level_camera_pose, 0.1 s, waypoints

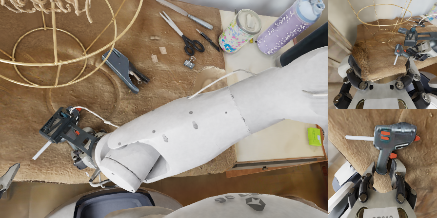R 10 701 134, -35 91 23, 54 0 84, 41. L -161 565 88, 18 27 95, 98 -1 -19, 126. Camera 719, 28 90 33, 95 -30 0
R503675284465591523554500584041 L460641272518527595598499481126

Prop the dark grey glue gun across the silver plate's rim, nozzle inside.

R503675284464591523554500584000
